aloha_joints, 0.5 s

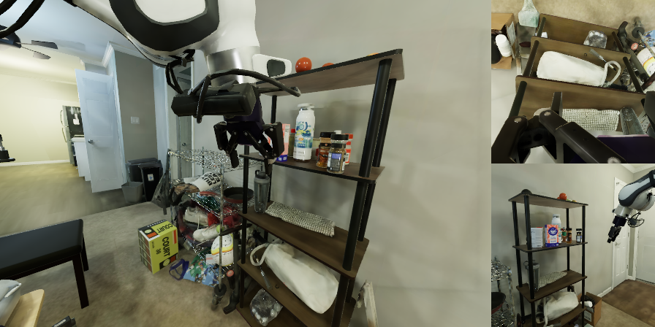R joints 3 -16 -19 -125 7 129 -33, 539 -133 41, 35 8 -93, -24 97 0, 82. Camera 289 -379 124, 67 71 -20, 73 -68 5
[0.057, -0.285, -0.338, -2.181, 0.129, 2.247, -0.576, 0.93]

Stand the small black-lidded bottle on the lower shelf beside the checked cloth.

[0.110, -0.101, -0.434, -2.039, 0.431, 2.391, -0.847, 0.88]
